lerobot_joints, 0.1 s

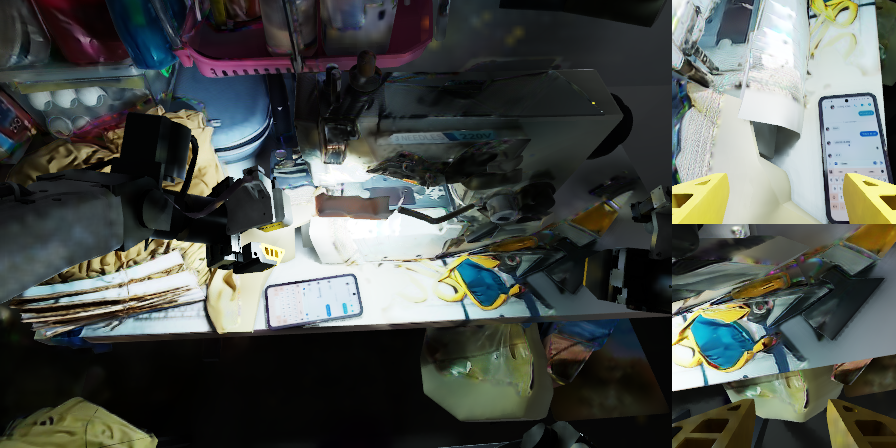R joints -45 66 43 -41 -16 -31, 219 -381 193, 49 -9 -87, -17 -99 0, 37. L joints -10 94 51 -21 43 68, 319 60 167, 20 -72 -67, -98 -10 -18, 57. Camera 57 2 639, 49 -6 -87, -7 -100 3
{"right_j1.pos": -45.1, "right_j2.pos": 66.2, "right_j3.pos": 42.7, "right_j4.pos": -41.3, "right_j5.pos": -16.2, "right_j6.pos": -31.3, "right_grip.pos": 39, "left_j1.pos": -10.4, "left_j2.pos": 94.0, "left_j3.pos": 50.7, "left_j4.pos": -21.3, "left_j5.pos": 42.7, "left_j6.pos": 68.2, "left_grip.pos": 61}

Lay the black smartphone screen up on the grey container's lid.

{"right_j1.pos": -45.1, "right_j2.pos": 66.2, "right_j3.pos": 42.7, "right_j4.pos": -41.3, "right_j5.pos": -16.2, "right_j6.pos": -31.3, "right_grip.pos": 40, "left_j1.pos": -14.9, "left_j2.pos": 90.6, "left_j3.pos": 40.8, "left_j4.pos": -15.5, "left_j5.pos": 36.4, "left_j6.pos": 60.5, "left_grip.pos": 86}
